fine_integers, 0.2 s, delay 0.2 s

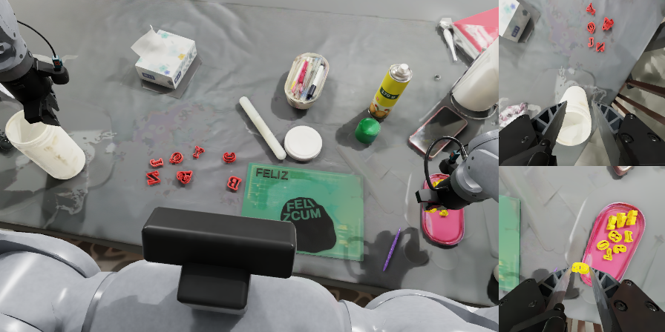R 321 -419 65, 0 0 -100, 18 -98 0, 26. L 368 428 229, 0 0 -100, -92 -39 0, 39. Camera 5 -28 864, 42 5 -90, 12 -99 0
32146,-41852,6483,-31272,-2761,26,2641,36831,42773,22893,-26192,17331,23,3898

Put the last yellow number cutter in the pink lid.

32141,-48678,3806,-31427,-920,5,2410,36807,42772,22871,-26195,17341,27,3842
